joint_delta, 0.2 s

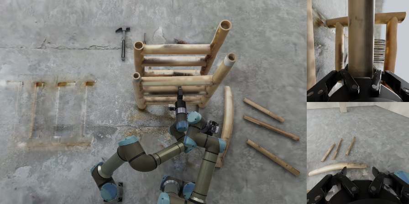R joints 72 -107 96 -78 -127 -87, 331 -414 442, -21 -57 -80, -94 34 0, 88. L joints 31 -51 83 -188 -32 69, 702 -206 333, 98 2 -21, 20 3 98, 73. Camera 2 3 2158, 31 -1 -95, 0 -100 1

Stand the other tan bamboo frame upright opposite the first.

L501503501500499499459
